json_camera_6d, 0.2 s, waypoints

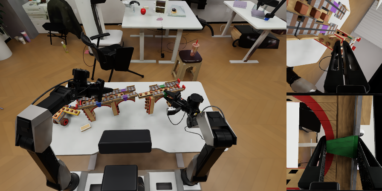R 130 -9 769, -75 -50 43, 3 -68 -73, 38. L -181 -31 723, 64 -6 77, 24 -93 -27, 3. Camera 804, 1 -63 -78
{"right": {"position": [0.130, -0.009, 0.769], "rotation": [-0.659, 0.537, -0.526, 0.030, -0.680, -0.733], "gripper": 0.038}, "left": {"position": [-0.181, -0.031, 0.723], "rotation": [-0.732, -0.357, 0.580, 0.239, -0.932, -0.272], "gripper": 0.003}}

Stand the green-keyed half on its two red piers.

{"right": {"position": [0.135, -0.036, 0.783], "rotation": [-0.662, 0.577, -0.478, 0.016, -0.627, -0.779], "gripper": 0.000}, "left": {"position": [-0.174, -0.036, 0.736], "rotation": [-0.701, -0.440, 0.560, 0.292, -0.895, -0.338], "gripper": 0.003}}
